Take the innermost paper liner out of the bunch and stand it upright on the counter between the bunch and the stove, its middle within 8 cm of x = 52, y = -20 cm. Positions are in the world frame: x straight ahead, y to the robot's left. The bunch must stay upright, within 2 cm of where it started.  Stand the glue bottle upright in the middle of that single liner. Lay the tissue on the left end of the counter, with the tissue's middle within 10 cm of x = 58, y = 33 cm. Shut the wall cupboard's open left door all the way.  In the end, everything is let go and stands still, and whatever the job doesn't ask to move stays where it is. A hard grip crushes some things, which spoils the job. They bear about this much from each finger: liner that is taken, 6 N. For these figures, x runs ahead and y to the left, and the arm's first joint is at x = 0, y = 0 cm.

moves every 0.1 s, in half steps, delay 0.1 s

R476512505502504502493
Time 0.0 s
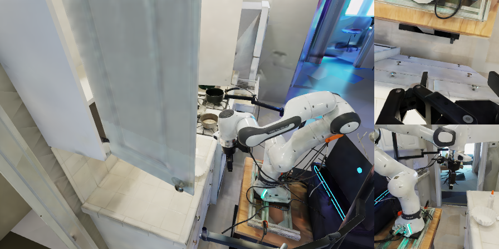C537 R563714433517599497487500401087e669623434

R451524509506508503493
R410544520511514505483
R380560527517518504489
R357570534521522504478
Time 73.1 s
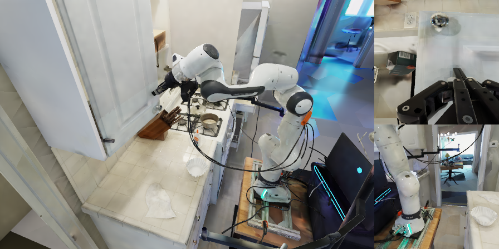C537 R462613455430565530462501408000e620612448

R435486509
R435486509
R435488509
R446488506
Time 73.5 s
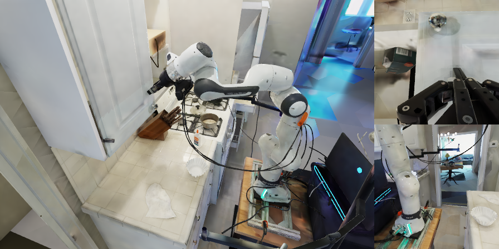C537 R457613458430565529462501408000e615613446

R458488501
R468488497
R473488495
R477488494
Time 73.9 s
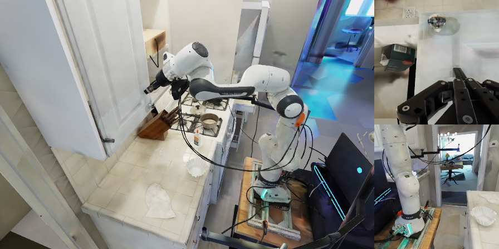C537 R453613458430565530462501408000e611613445

R479490496
R481492496
R484494498
R490498499
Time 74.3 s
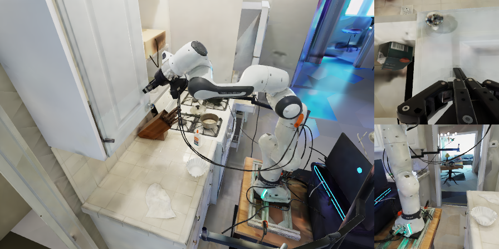C537 R452612458429564529463500407000e610614444

R490498499
R490498499
R490498499
R490498499
R490498499
R490498499
R490498499
R490498499
R490498499
R519498490500502502514
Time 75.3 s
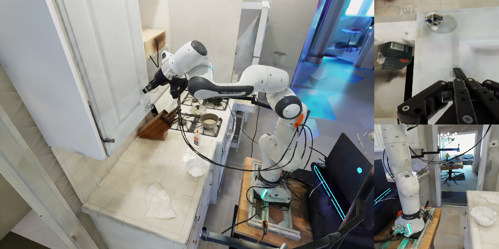C537 R452611458429565528463500407000e610614444

R548500481500502502513
R587502468500502502540
R624510458500502500540
R632514460498502500540
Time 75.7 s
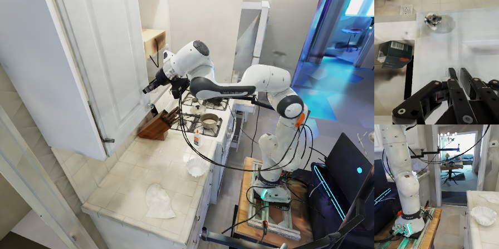C537 R455610456428564529463501407017e613613445

R629520466498502498540
R600522479498502498540
R573526488500502498540
R549526493500504498533
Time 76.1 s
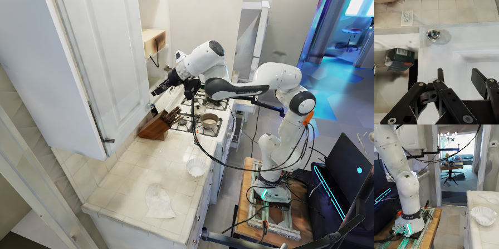C537 R467609452428563527464499407051e624612449

R536524494502504498524
R529520493502504498516
R529516491502504498507
R527512493
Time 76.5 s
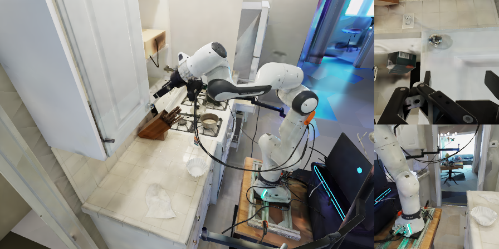C537 R469611452428564528464500407080e627612450

R524508495
R514504500
R506502503
hold
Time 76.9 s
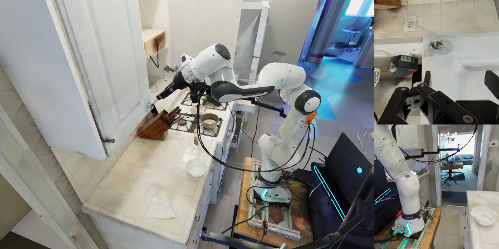C537 R473612451429564529463500407080e630612451

R494500501
R494500501
R494500501
R494500501
R494500501
R494500501
R494498501
R494498501
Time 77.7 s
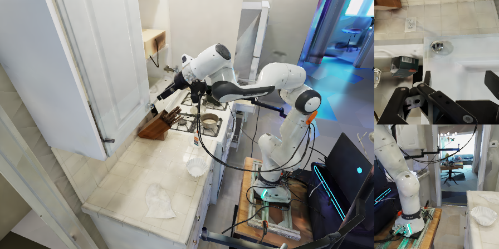C537 R473613451429565529463500407080e630612451

R494496501
R496494500
R496494500
R496494502
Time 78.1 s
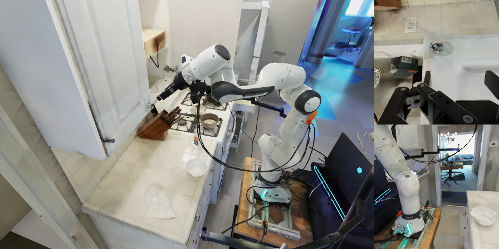C537 R473613451429565529463501407080e630612451

R498496502
hold
hold
hold
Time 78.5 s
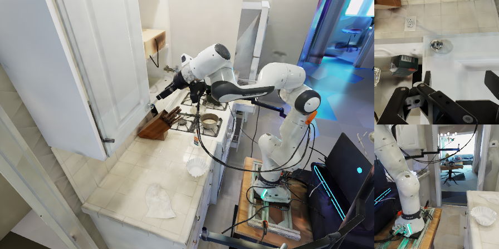C537 R472612451429564529463500407080e629612451

hold
hold
hold
hold
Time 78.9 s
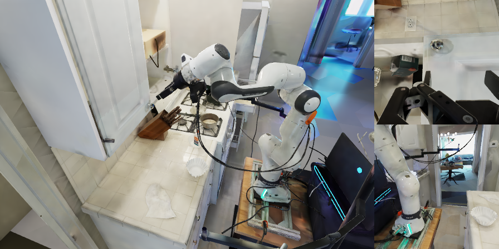C537 R472612451429564529463500407080e629612451

hold
hold
hold
hold
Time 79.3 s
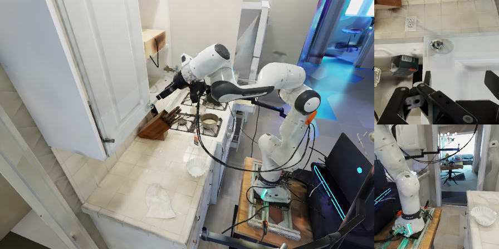C537 R472612451429564529463500407080e629612451

hold
hold
hold
hold
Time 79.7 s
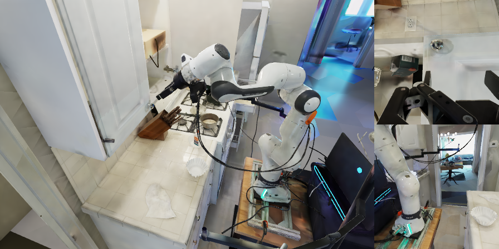C537 R472612451429564529463500407080e629612451

done
